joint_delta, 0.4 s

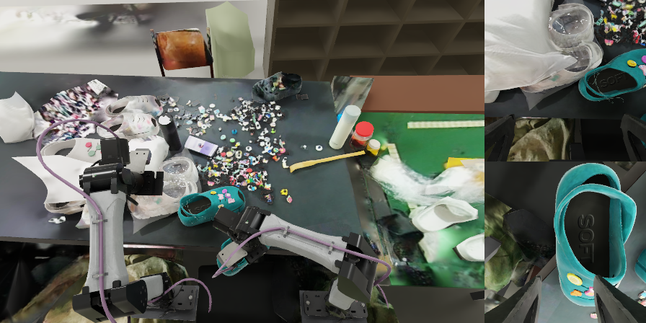R joints 65 98 82 -72 0 -64, 132 9 160, 2 2 -100, 78 63 2, 43. L joints 13 75 91 -79 5 11, 275 325 313, 44 1 -90, 1 -100 -1, 90. Camera -93 17 1007, 55 2 -83, 4 -100 0

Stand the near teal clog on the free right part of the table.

R516526510500498487499
